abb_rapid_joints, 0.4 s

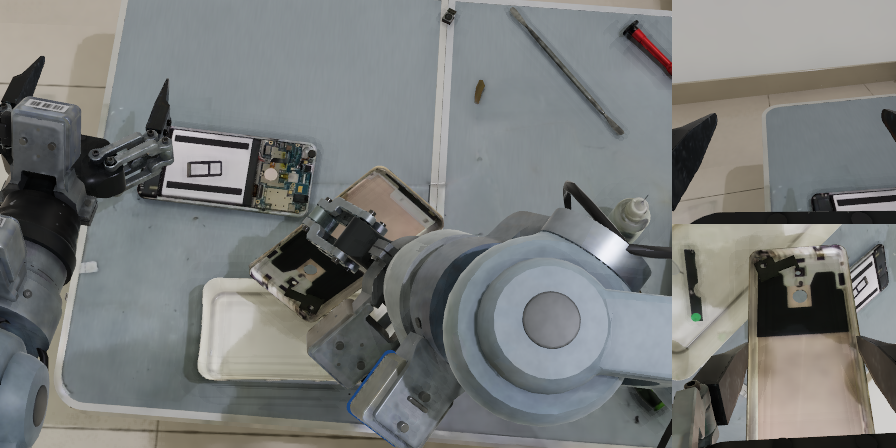R joints 7 49 -61 125 -32 -30 -62, 401 11 111, 43 32 -84, 44 74 51, 71. L joints 78 -78 -31 -115 -10 24 5, 541 207 124, 95 -15 -27, -15 -99 0, 101. Camera 147 19 872, 34 0 -94, 3 -100 1
T_ROB_R: MoveAbsJ [6.9,49.1,-61.2,125.1,-32.1,-30.4,-62.0], vmax, fine, tool0;
T_ROB_R: g_MoveTo 70.8;
T_ROB_L: MoveAbsJ [77.7,-78.4,-31.4,-115.0,-9.8,24.4,4.8], vmax, fine, tool0;
T_ROB_L: g_MoveTo 101.4;

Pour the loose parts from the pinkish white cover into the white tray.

T_ROB_R: MoveAbsJ [1.9,45.7,-68.0,132.7,-55.3,-29.9,-58.4], vmax, fine, tool0;
T_ROB_R: g_MoveTo 52.4;
